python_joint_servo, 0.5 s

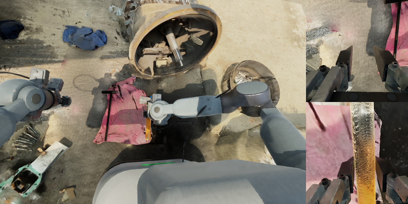R joints -10 76 -86 82 138 5 55, 293 -1 46, 7 -1 -100, -6 -100 0, 28. L joints -10 1 77 -112 -101 43 -17, 332 399 275, 20 -10 -97, -13 -99 8, 30. Camera 150 196 1028, 22 -23 -95, -6 -97 22
right.servo_j([-0.179, 1.327, -1.501, 1.427, 2.409, 0.086, 0.963])
right.gripper.move(0.028)
left.servo_j([-0.179, 0.022, 1.336, -1.950, -1.759, 0.743, -0.296])
left.gripper.move(0.030)

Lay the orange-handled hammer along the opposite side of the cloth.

right.servo_j([-0.225, 1.332, -1.473, 1.378, 2.370, 0.059, 0.952])
right.gripper.move(0.000)
left.gripper.move(0.031)
